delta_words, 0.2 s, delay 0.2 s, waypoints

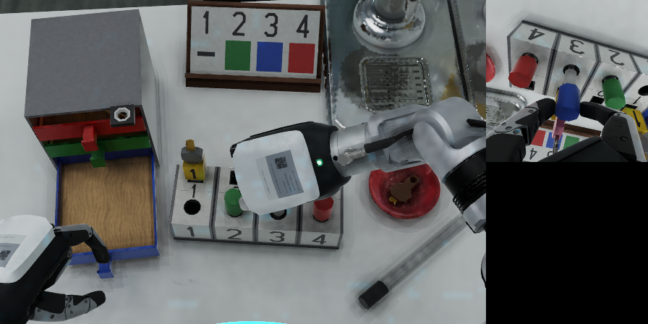R 27 723 353, 2 94 35, -98 8 -18, 25, tips 11 112 168, 7 158 176, -1 112 105, -22 117 102, -41 128 102. L -186 710 239, 69 72 2, 7 -9 99, 33, tips 14 109 163, 20 164 177, 17 111 102, 38 117 97, 57 126 94. Camera 843, -2 88 48, 100 3 0

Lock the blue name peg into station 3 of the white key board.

R right 2 down 19 near 1 tipright 1 close 18t500500500r500500500l500500500 L right 0 tipaway 0 open 6t500501500i500499500l500500500
